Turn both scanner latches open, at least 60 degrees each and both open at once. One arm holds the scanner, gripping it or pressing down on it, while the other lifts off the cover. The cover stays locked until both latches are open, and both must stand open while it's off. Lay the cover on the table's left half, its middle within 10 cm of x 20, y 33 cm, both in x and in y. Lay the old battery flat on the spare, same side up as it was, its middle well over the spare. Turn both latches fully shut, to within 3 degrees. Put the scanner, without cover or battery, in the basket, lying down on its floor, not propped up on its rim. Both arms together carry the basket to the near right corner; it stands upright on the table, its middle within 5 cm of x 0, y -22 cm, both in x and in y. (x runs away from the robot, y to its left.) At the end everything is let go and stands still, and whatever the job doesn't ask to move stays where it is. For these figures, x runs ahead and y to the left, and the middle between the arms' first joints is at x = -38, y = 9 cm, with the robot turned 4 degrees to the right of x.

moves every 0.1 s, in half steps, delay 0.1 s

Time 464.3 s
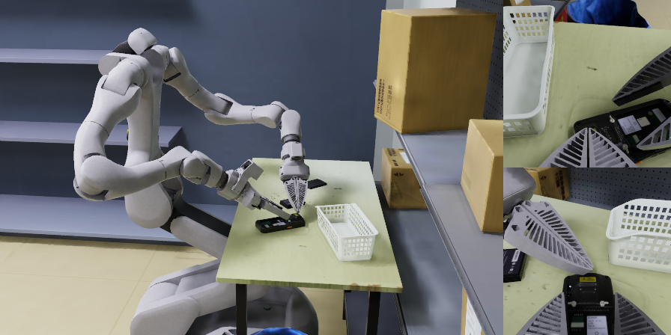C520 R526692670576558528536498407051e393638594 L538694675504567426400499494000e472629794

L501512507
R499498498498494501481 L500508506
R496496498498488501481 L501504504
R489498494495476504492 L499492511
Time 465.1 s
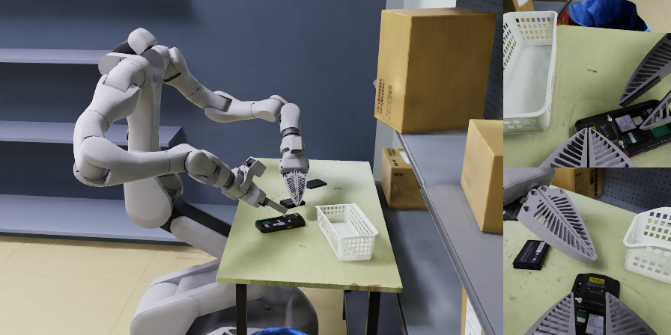C520 R523689670563561547560499420031e399625584 L538688679504567426400499494000e471626798

R483496472490452506500e532486491 L501454552
R491496471487454503500 L511468552500492497535
R495494473483456502500 L528472550499488496535
R504486475479456497500e561514505 L535482546497484497524
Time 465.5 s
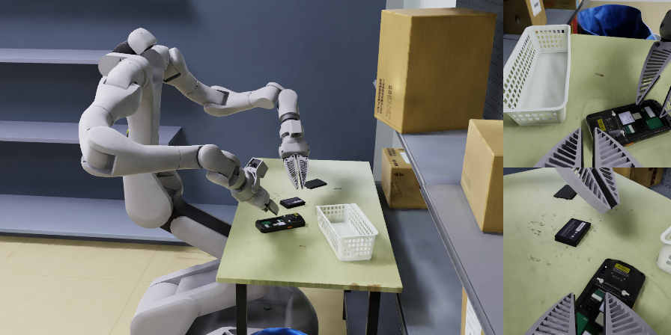C520 R515689668539568562584501446031e406620581 L541677689509566425401502489020e467623805

R509486476475456496500e566528514 L544486544497482497505
R502492487476458497500 L541488541496482495500
R506488489475460496500 L541488538496482495500
R508488488473460494500 L529494530497486497500
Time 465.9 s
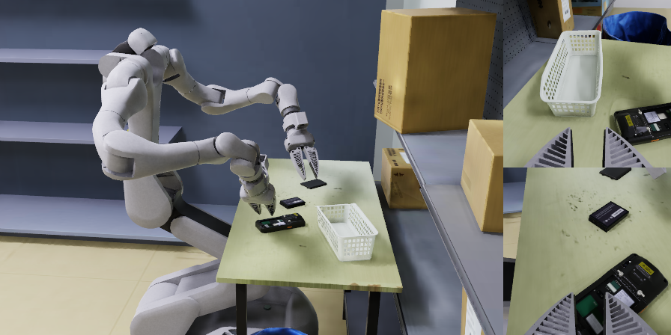C520 R510690666517578561597497477031e419623582 L551672698521563425403505477034e463623809

R509488489472458495500 L523496523499490498500
R506490492472458495500 L511500512
R508488493476458494500 L502504506
R506492492476460494500e574454502 L500506503
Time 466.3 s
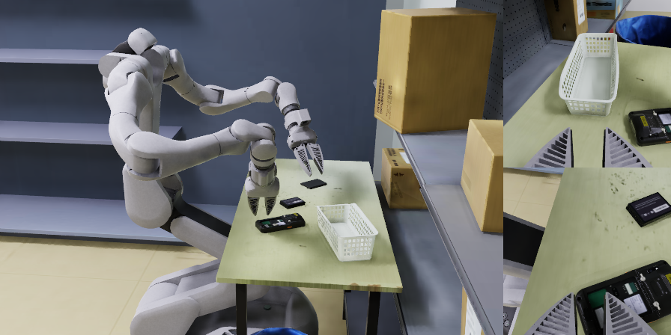C520 R505690666498587549600497509031e433623586 L555670701526562426404507471034e461623810

R506496489475460496500e577424494 L500504503
R529482482479470489500 L500504503
R533482487485478489500 L500504503
R516506488490488495500 L501504502
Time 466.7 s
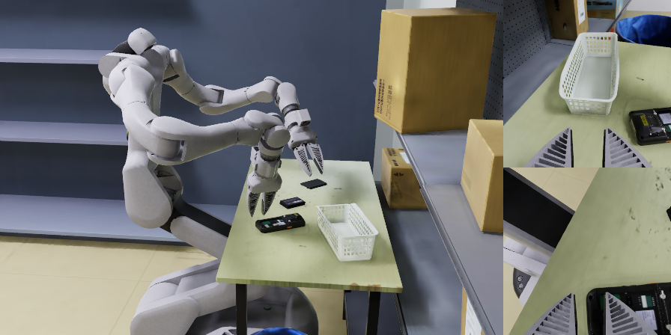C520 R502692666487593535594500534031e445615586 L555671702526562426404506471034e461623810

R523506487493496492500
R517510485493500495500e507482496
R511508488e507482496
R517492493
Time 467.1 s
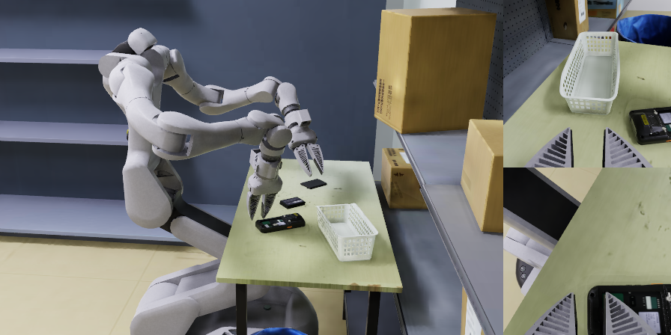C520 R503693665487594531593500538031e448612587 L555671702527562426405506471034e461623810

R506498495
R502500496
R500502494
R502502496
hold
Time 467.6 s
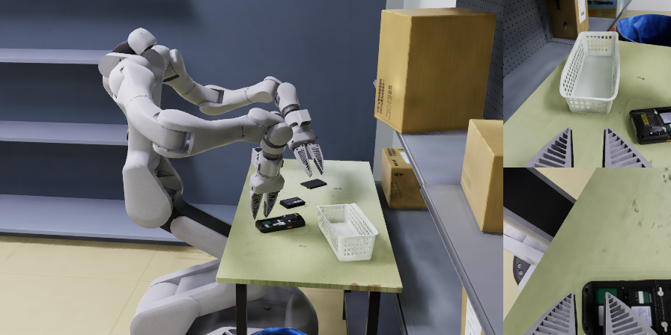C520 R504693664489594531593499538031e448611587 L555671702527562426405506471034e461623810

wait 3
R500502500
R500506500
R500512500502498499500
R499520498e503482495
R497524497e503478495
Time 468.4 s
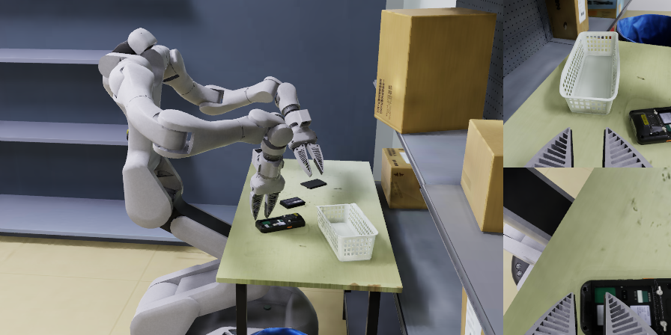C520 R504695664488594531593499538031e448611586 L555671702526562426405506471034e461623810

R516504497
R508506501
R498510504
R497508503
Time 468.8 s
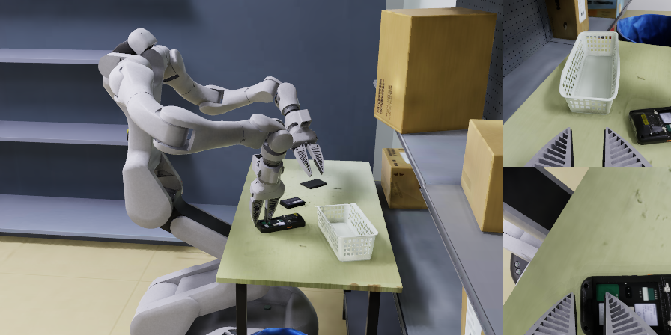C520 R505698664489594531593498538031e448609586 L555671702526562426405506471034e461623810

R496508501e506482498
R496508501e507482496
R500500500
R500500500
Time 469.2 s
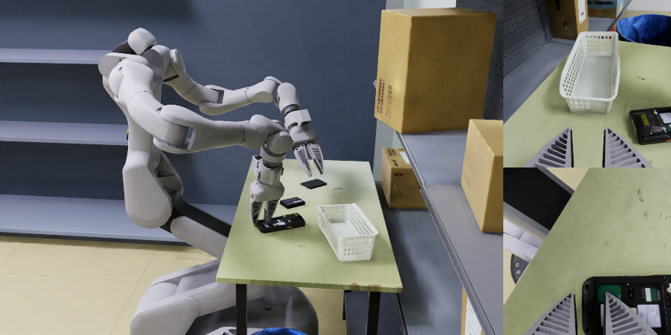C520 R505698664489594531593499537031e449608586 L555671702526562426405506471034e461623810

R497510497
R500506497
R500504497
R500504497
R502504496
R500504497
R503502497
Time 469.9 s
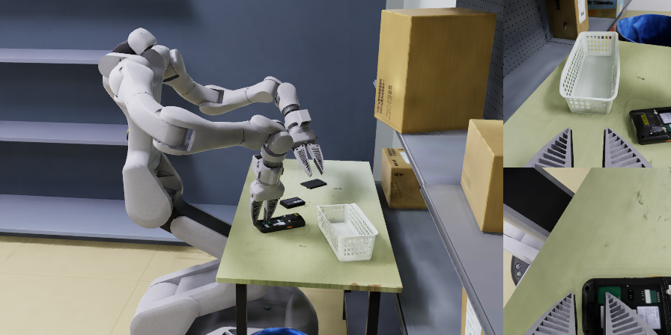C520 R504698664488594532593499538031e448609586 L555671702526562426405506471034e461623810

R505502496
R503500497
hold
hold
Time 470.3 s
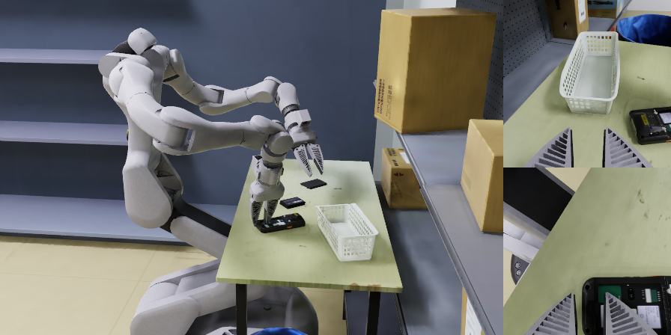C520 R504699664489594531593499538031e448609586 L555671702526562426405506471034e461623810

R500500500
R500502500e506482498
Re506482498
R500500500
R500500500500500500500
R490512498
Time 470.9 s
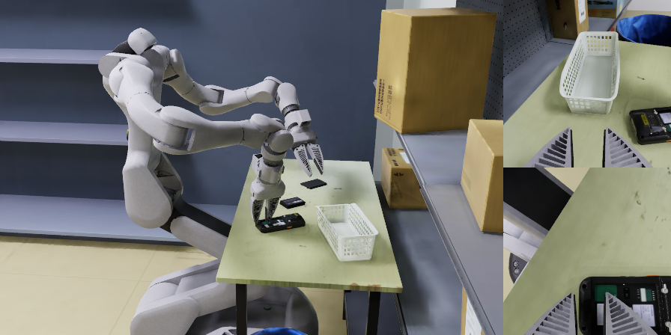C520 R505698664489594531592498539031e448609586 L555671702526562426405506471034e461623810

R495506497
R496504498
R496504498
R497504500
hold
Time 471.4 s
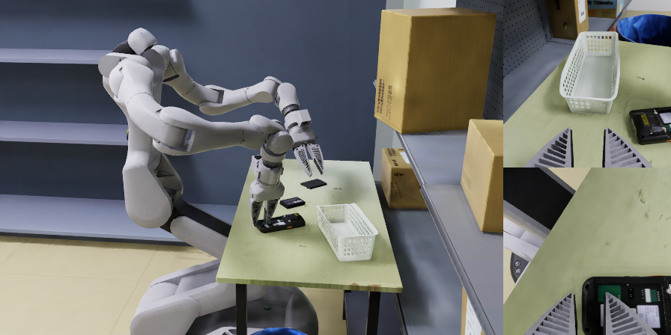C520 R504699663489594531592498539031e448609586 L555671702526562426405506471034e461623810

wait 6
R500500503
R498502504e506482498
Re506482498
R500500500
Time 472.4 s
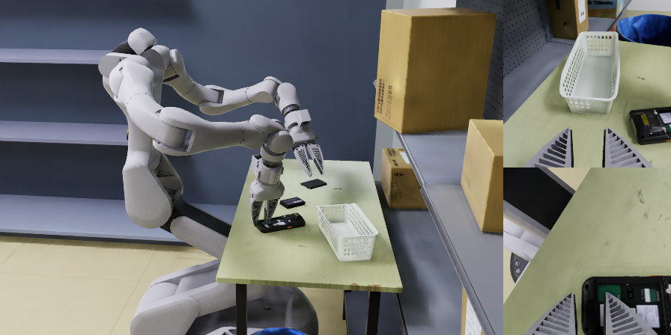C520 R505698663489595531592498539031e448609586 L555671702527562426405506471034e461623810

R500500500
hold
hold
hold
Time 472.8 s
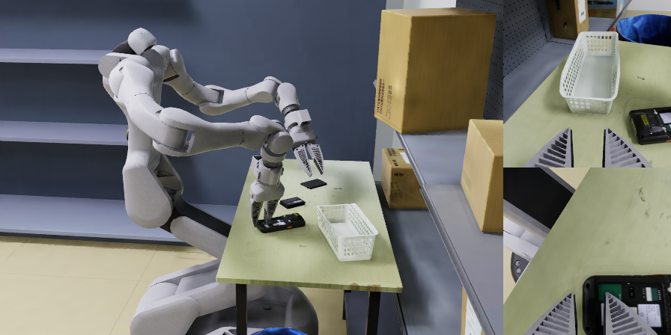C520 R505699663489595531592499538031e448610586 L555671702527562426405506471034e461623810

R500496500499498498469
R500498500499498498469
R501498502500500500484
R503498500500500500484
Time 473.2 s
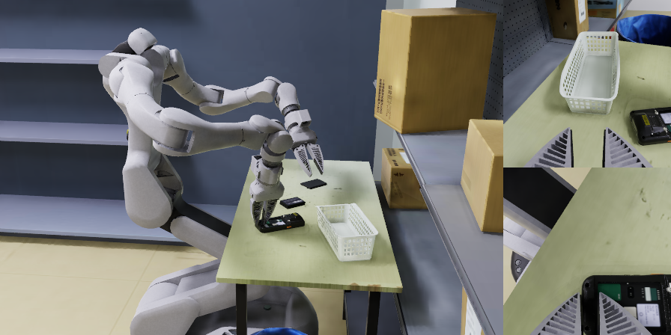C520 R504699663489595530592498539017e448610586 L555671702527562426405506471034e461623810

R501498502500500500484
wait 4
R500496500
R497492500
R496482501502502499490
R493474501503504500490e497470487
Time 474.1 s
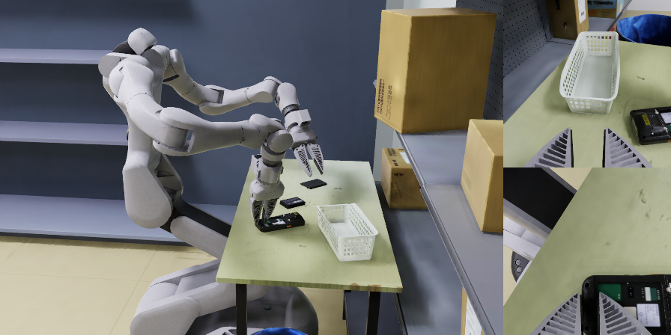C520 R504697663490595530592498539017e448608585 L555671702527562426405506471034e461623810

R491454502501512502490e495460483
R498430504503518500490
R498422504503524500490
R498418501501530502490
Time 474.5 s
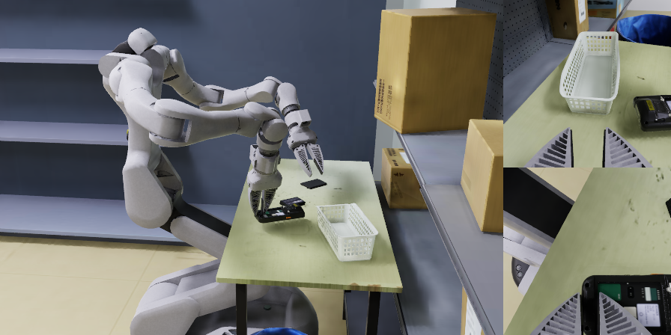C520 R504688663492595531595498531017e447603583 L555671702527562426405506471034e461623810

R513426499501538502490
R526440499501542502490
R541460498501546502490
R552474499501548502490e524482509
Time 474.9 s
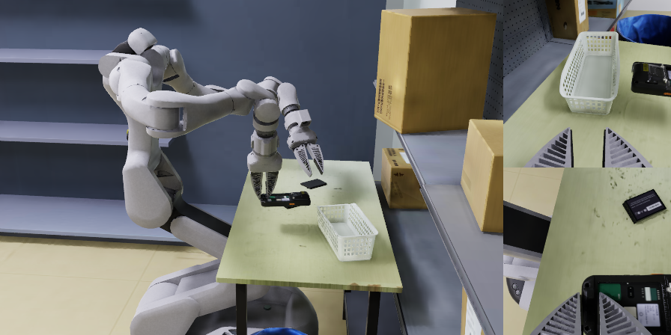C520 R509674663502595532600497503017e447598582 L555671702527562426405506471034e461623810

R560488498503550503490e532492515
R571492493501550502490
R570500495501550502490
R560508498502550506490
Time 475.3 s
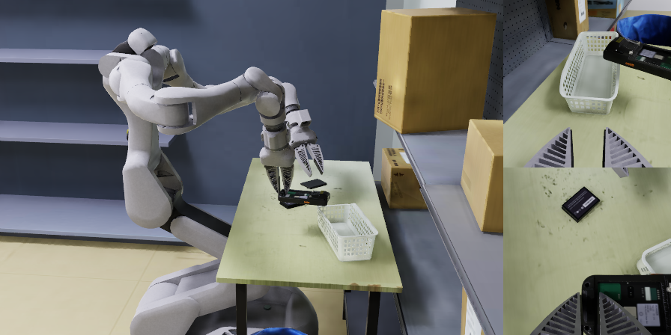C520 R526670661515594530594495467017e454597585 L555671702527562426405506471034e461623810

R557512498502550506490
R554516501502550506490
R577498494501554502490
R591488492500560500490e551474540
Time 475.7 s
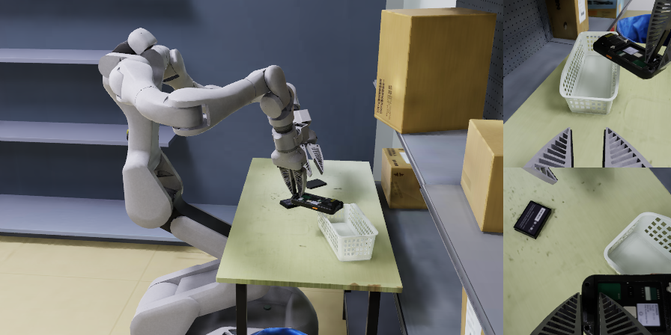C520 R538672661522594525579498439017e462598592 L555671702527562426405506471034e461623810

R593492490501564502490e550476544
R600490492501566502490e547474544
R600488489500566500490e544472544
R596486491502562499490
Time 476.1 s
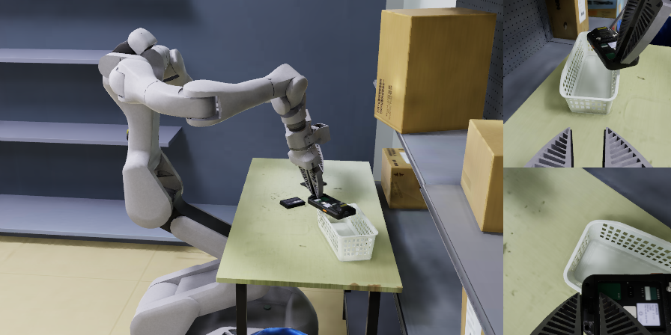C520 R554672658529595515551498414017e470594598 L555671702527562426405506471034e461623810

R574492499502546499490
R551506503503534500490
R532522506503522500490e514488519
R518534505501516502490e508490512
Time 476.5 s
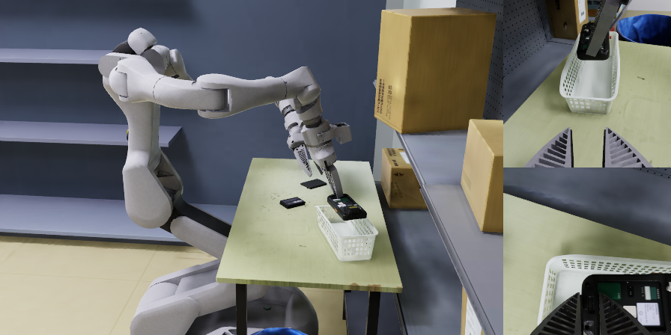C520 R568672656533594505522497403017e475592605 L555671702527562426405506471034e461623810

R512534511503508500490
R502548509
R496570498
R498576494
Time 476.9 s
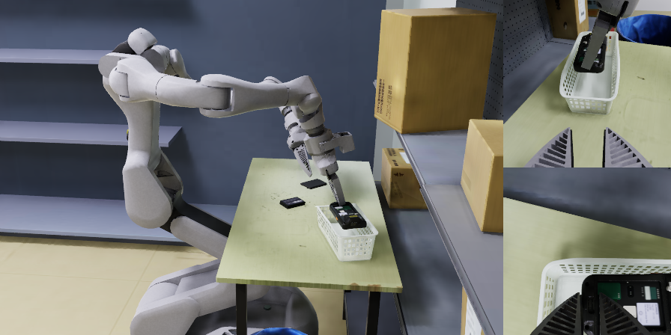C520 R571680658534594505518499402017e476593607 L555671702527562426405506471034e461623810

R496572495
R498564494
R498550494
R498538494
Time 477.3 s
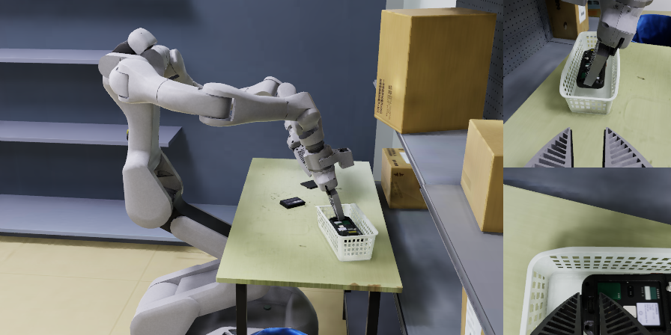C520 R570692658533594505518499402017e476599608 L555671702527562426405506471034e461623810

R499526496
R499520496
R500514494500502500514
R499510493500502500512
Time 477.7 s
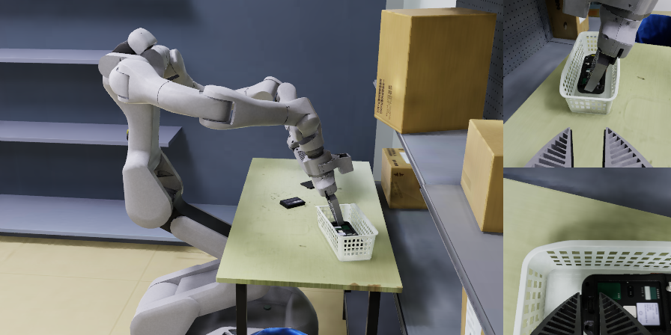C520 R570695658533594505517499402017e475601608 L555671702527562426405506471034e461623810

R501508492497502500510
R499508493
R498508494
R498508494
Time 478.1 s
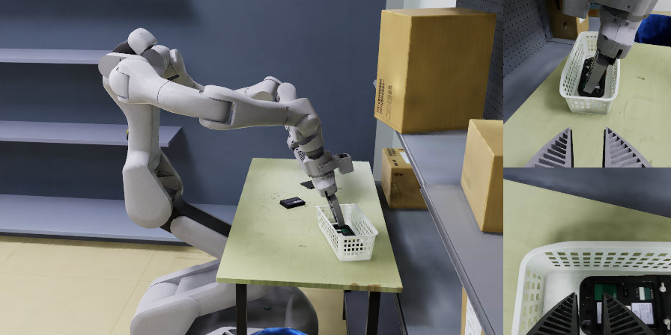C520 R571696658534594504517499401027e475601609 L555671702527562426405506471034e461623810

R499506496
R499502496
hold
hold
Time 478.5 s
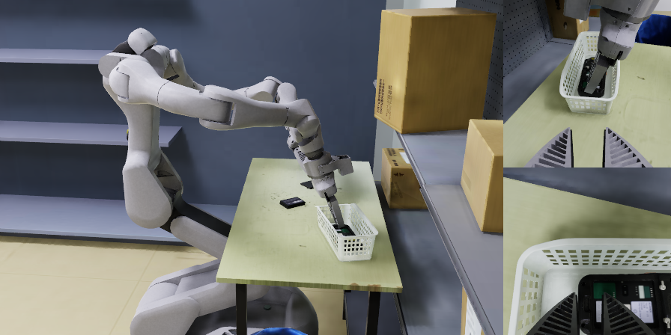C520 R570696657533594504516498401027e475601609 L555671702527562426405506471034e461623810

hold
hold
R498494501
R498488501
R496470498
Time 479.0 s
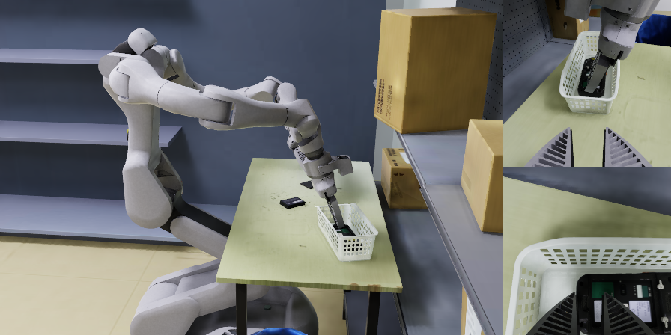C520 R570696657534594503516498401027e475601608 L555671702527562426405506471034e461623810

R493450498
R490428495
R491416487
R497420466 L499500498
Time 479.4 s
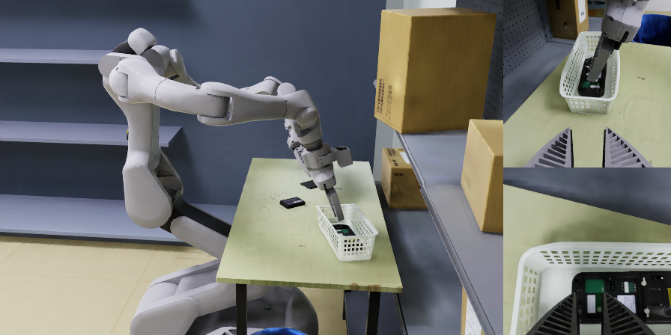C520 R569687654534594502516497401027e474597605 L555671702527562426405506471034e461623810

R502428451504500502500 L498500494
R510452433504500505508 L499502477
R519470419504500505508 L495504461499504498500
R529486397500500506505 L497502442499506498500
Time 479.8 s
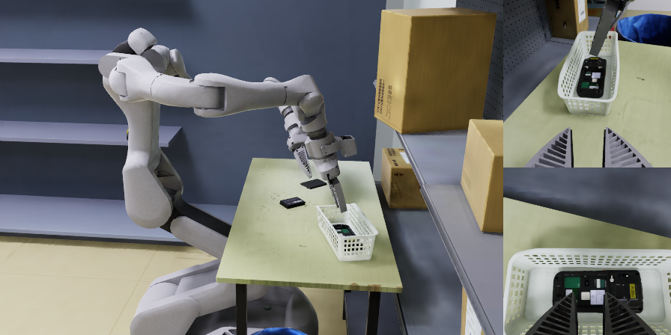C520 R570677642531595504517499401031e473591602 L554672699526562426404506471034e462624808

R530494391 L499502429499508498500
R528496401501502504500 L499500421499508498500
R527498407500502506500 L501500416497508497500
R523496426 L500500415496508498500
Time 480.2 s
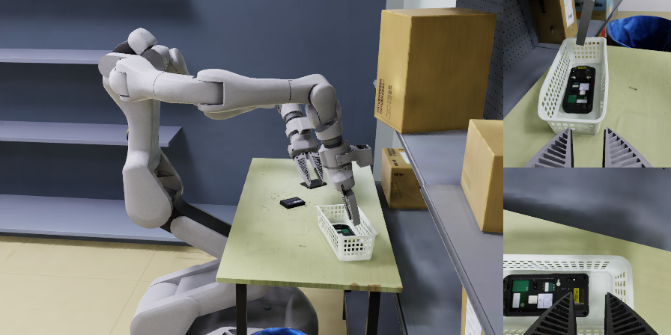C520 R575678619528596504517499401034e476589605 L553674685522562424403506477034e468626801

R522490449501500502500 L500500415496508498500
R516490476 L500500418496508498500
R513488499 L499498421496508498500
R507492505 L500496436499508498500
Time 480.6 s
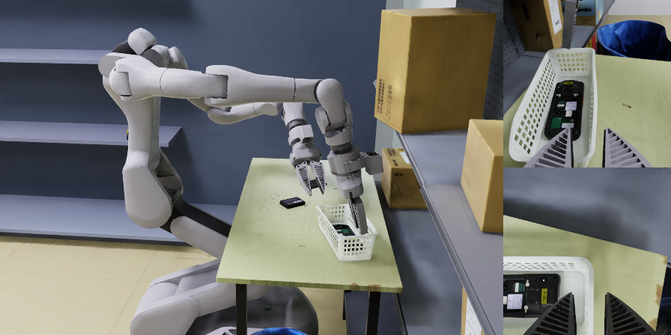C520 R578678610526597503517499401034e479587611 L552676668518560422402505482034e475628792

R504492502e503484503 L500496449499506498500
R503492500e501484502 L502494472e506510476
R510484515 L501496489e498510489
R502496511 L497500497
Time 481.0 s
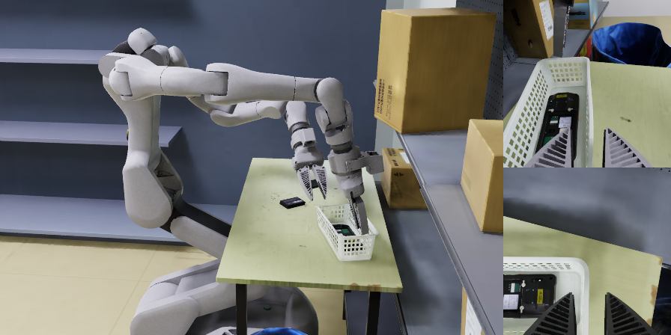C520 R578677609527596502517498401034e479586611 L553675660516560421401506485034e478628785

R497502503
R497502503
hold
hold
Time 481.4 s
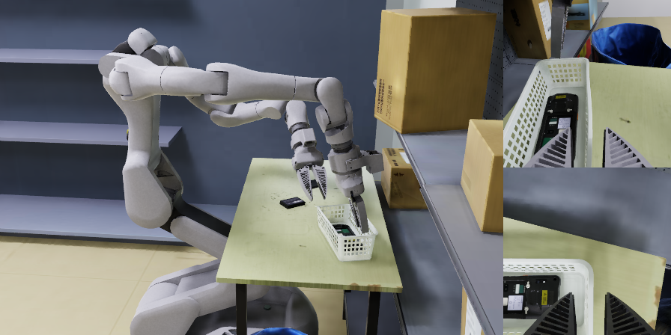C520 R578677610526596503517499401034e479586611 L552676660516560421401506485034e478629785

hold
hold
Re506524516
Re511546528
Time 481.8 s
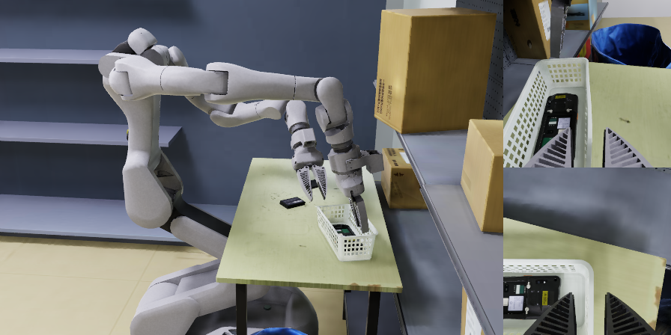C520 R580675611528596504517500401034e480586611 L552676660516559421401506485034e478629785

R480526480497502505500e509558535
R474532480497502508500e507544526
R462544481496504511500
R460544482498504513500
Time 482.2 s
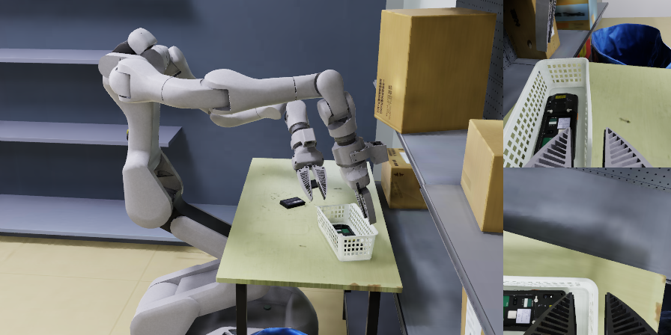C520 R583672611531595504518498402034e481592616 L552676660516559421401506485034e478629785

R468532497504502510500
R485516495
R494504487
R502498490
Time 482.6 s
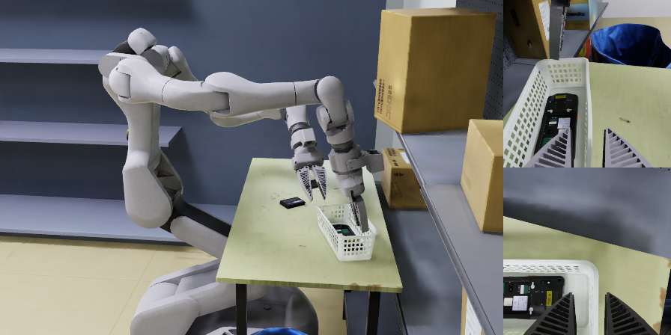C520 R578677611526596505517500402034e481593616 L552676660516559421401506485034e478629785

R502498490
R503496497
R503496497
hold
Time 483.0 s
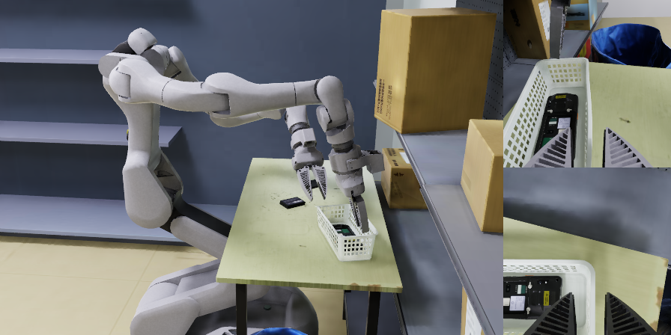C520 R579677610526596504517500401034e481594616 L552676660516559421401506485034e478629785

hold
R502504499 L502504496
R499510498 L502510493
R499522498499502498500 L502520487
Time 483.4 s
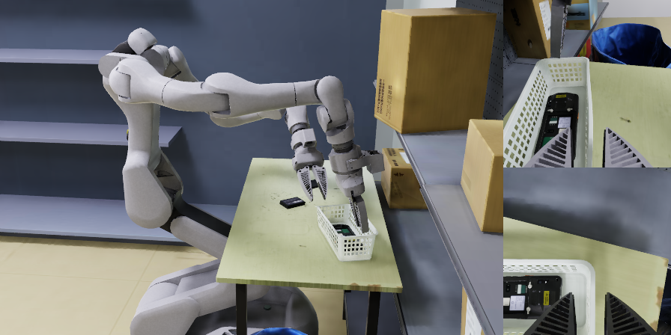C520 R579677610526596504517500401034e481594616 L552676660515559421401506485034e478629785

R499530498 L504530483
R494538511 L505532482
R498532515 L505530482
R498528515e495502491 L504524486
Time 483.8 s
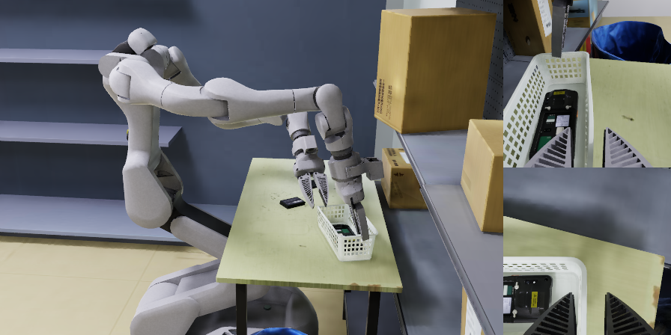C520 R578683607527596501516497401034e480597616 L554682657515559421401506485034e478630782

R499524517e496498490 L502520487
R510498505503502497494 L502512490499500498494
R506494510503500497494 L500504494500500500494
R503496513504500499488 L500502497502500499488
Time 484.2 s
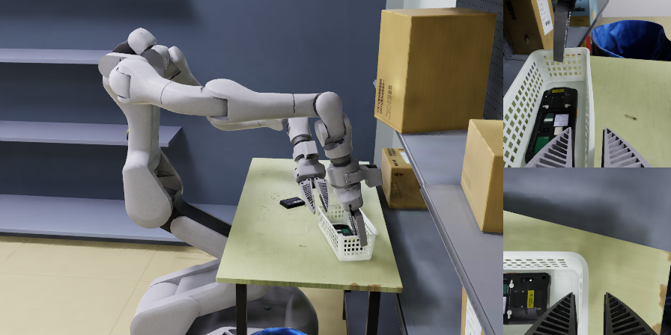C520 R578687608526596501516497401030e480598615 L554685656515559421401506485030e478631781

R502498514504500499488 L500500497502500499488
R501500513503500500488 L499500498500500500488
R500500516503500500491 L499500498500500500491
R501500510503500500493 L499500498500500500492
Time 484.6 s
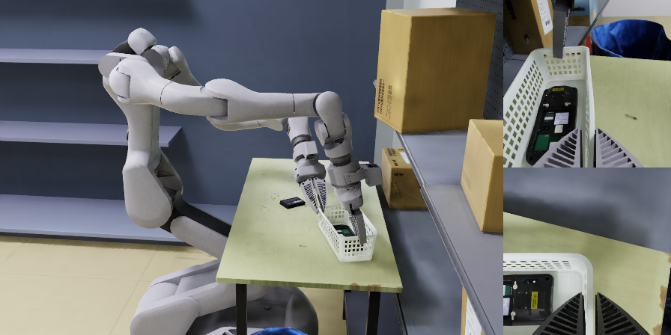C520 R578686608527596501516497401010e480597615 L554685656516559421401506485011e478631780

R501498507503500500495 L499500498500500500495
hold
hold
hold
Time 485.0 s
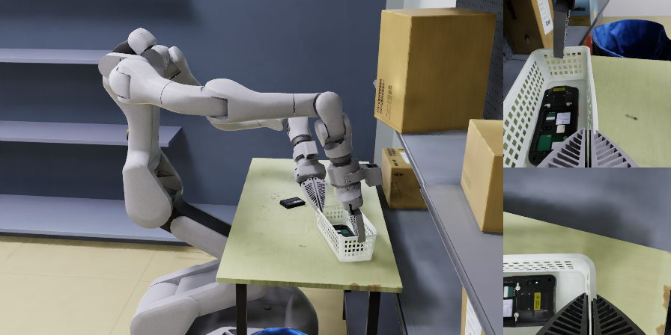C520 R578686609526596502516498401003e480597615 L554685655516559421401506485002e478631780

R501498502500500500504
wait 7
R500496503 L499498498
R500492503 L499494498
R497482503 L496484498
R496474501 L492474497
R489460499 L485460495
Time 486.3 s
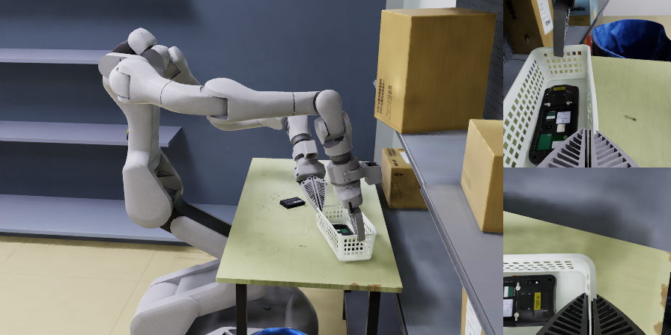C520 R578685609526597502516498401003e479596613 L554684655516560421401506485002e478631781

R482452497e482470455 L479450494
R464452492e467472436 L463448488
R457446487 L452448481
R433464479 L432462477
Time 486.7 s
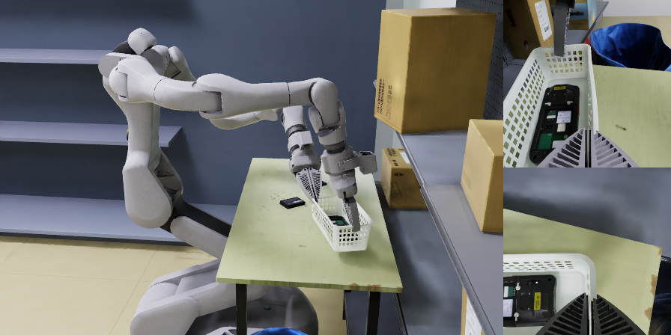C520 R572676607526596502516497401003e475592605 L548675654516560422401506485002e478631782

R421474476 L421472476498504501500
R408488474503502500500 L408484471
R400496471503504500500 L404492470497504500500
R394504471e397490428 L399498469
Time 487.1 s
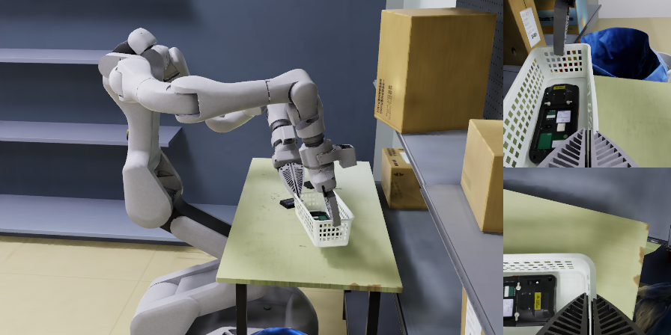C520 R557671603527596502515497401003e461591589 L533671650515560421401506486002e474635782

R396504472501504502500e396484439 L399498469498506501500
R407490473 L406496468
R411494474 L407500470e466536479
R414512477502504499500 L414512475500504500500e463536482
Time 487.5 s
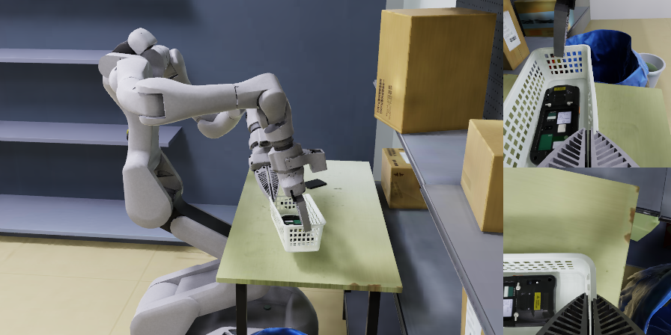C520 R536672597526596501513497401003e441590578 L514671644513560421401506488002e468641780

R422522481 L422518475
R434534486 L435528480
R450542488501500507500 L447534482
R473530494 L468520488
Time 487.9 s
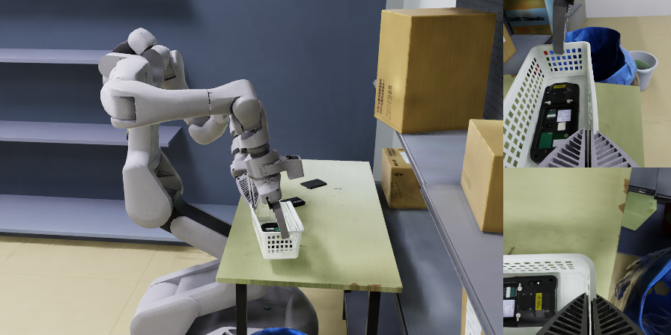C520 R523676593526597501511498401003e427590574 L501676641513560421401506489002e461647778

R486512499502500496500e472456501 L485502492
R487518498e459444502 L488508492
R504500499501500489500e456446501 L492518491496500498504
R513494499501498486500e462456502 L499518493
